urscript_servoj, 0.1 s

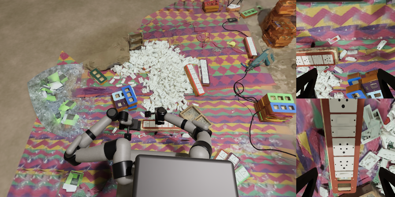R joints -42 16 -69 -86 -23 54 -62, 448 -11 143, 3 1 -100, 100 7 4, 89. L joints -3 73 -6 -142 -24 -51 -92, 305 180 277, 1 -1 -100, 1 100 -1, 89. Camera -125 40 1434, 50 3 -86, 6 -100 0
servoj([-0.7380, 0.2794, -1.2080, -1.4939, -0.4060, 0.9475, -1.0821]) # right
rq_move(3) # right
servoj([-0.0504, 1.2738, -0.1031, -2.4821, -0.4249, -0.8958, -1.6081]) # left
rq_move(2) # left

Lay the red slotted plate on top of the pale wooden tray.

servoj([-0.7368, 0.2766, -1.2123, -1.4772, -0.4030, 0.9596, -1.0989]) # right
rq_move(0) # right
